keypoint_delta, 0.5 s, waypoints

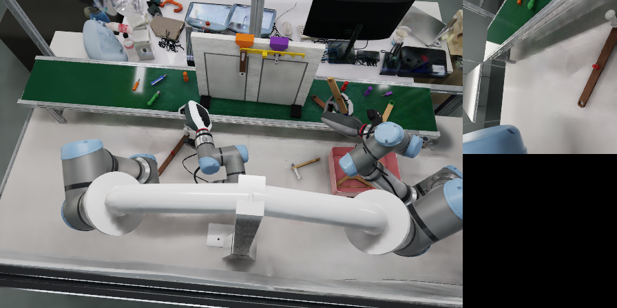R 436 1136 748, 24 24 94, -86 50 10, 25, tips -36 109 199, -34 150 200, -24 122 123, -46 121 109, -64 115 91. L -200 1350 762, -31 92 25, 2 -26 97, 40, tips 40 103 198, 36 157 200, 26 121 119, 47 120 105, 66 113 87. Camera 1623, 0 92 40, 100 0 0

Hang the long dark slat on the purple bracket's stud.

R499500500479513503522489498t500499500i500500500l500500500 L439577474470508450539507483t500501500i500499500
